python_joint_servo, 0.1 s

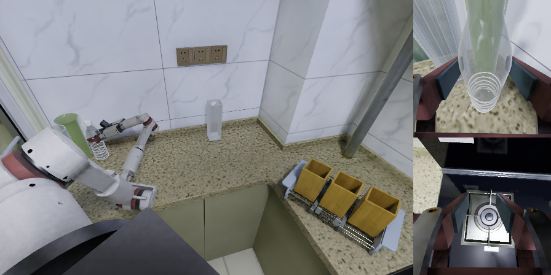R joints 142 -72 -87 -97 0 118 16, 656 -505 236, 48 -28 -83, -50 -87 0, 40. L joints -109 -72 60 -78 60 95 -78, 318 967 145, -50 76 -42, 84 54 -1, 61. Torso joints 601. Base. Head 41 37. Camera 94 36 728, 60 52 -60, 66 -76 0
right.servo_j([2.486, -1.251, -1.524, -1.688, -0.004, 2.059, 0.282])
right.gripper.move(0.040)
left.servo_j([-1.894, -1.254, 1.042, -1.353, 1.053, 1.659, -1.362])
left.gripper.move(0.061)
torso.move(0.601)
base.move(0.000, 0.000, 0.000)
head.move(0.710, 0.649)

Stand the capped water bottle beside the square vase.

right.gripper.move(0.041)
left.servo_j([-1.902, -1.249, 1.042, -1.373, 1.055, 1.674, -1.336])
left.gripper.move(0.021)
base.move(0.000, 0.000, 0.001)
head.move(0.709, 0.648)
